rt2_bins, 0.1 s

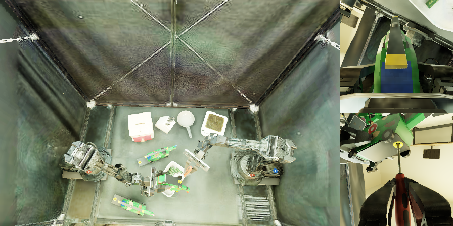R -69 -82 229, -74 57 -35, -60 -80 -4, 13. L -106 -1 171, -3 -99 -10, 90 2 -43, 52. Camera -216 -3 1244, 43 1 -90, 3 -100 0

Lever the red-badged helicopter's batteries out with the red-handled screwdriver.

0 128 129 128 134 123 140 255 128 128 128 128 128 128 211
